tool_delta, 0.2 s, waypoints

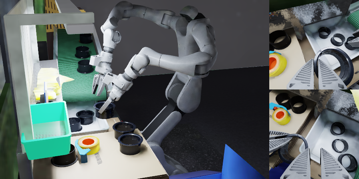R -218 638 1694, -27 93 -25, -69 -1 72, 34. L -178 691 1566, -58 81 11, 17 -1 98, 12. Camera 945, 0 34 94, 100 0 0

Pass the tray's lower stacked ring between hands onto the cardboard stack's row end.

R489531480497500503502 L487473487502500499488
